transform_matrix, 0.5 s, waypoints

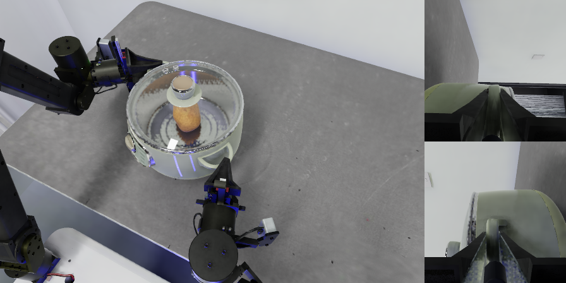R 297 32 157, 96 28 -4, -4 -1 -100, 12. L 466 282 159, 63 -78 -2, 0 -3 100, 12. Camera 86 -41 606, 47 22 -85, 43 -90 0
right matrix: 0.283 -0.038 0.958 0.297 -0.959 -0.009 0.283 0.032 -0.002 -0.999 -0.039 0.157; gripper: 0.012
left matrix: 0.780 -0.003 0.625 0.466 0.625 -0.026 -0.780 0.282 0.018 1.000 -0.018 0.159; gripper: 0.012

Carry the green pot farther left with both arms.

right matrix: 0.271 -0.058 0.961 0.283 -0.962 -0.035 0.270 0.104 0.018 -0.998 -0.065 0.137; gripper: 0.000
left matrix: 0.787 0.022 0.616 0.449 0.617 -0.016 -0.787 0.354 -0.007 1.000 -0.026 0.143; gripper: 0.000
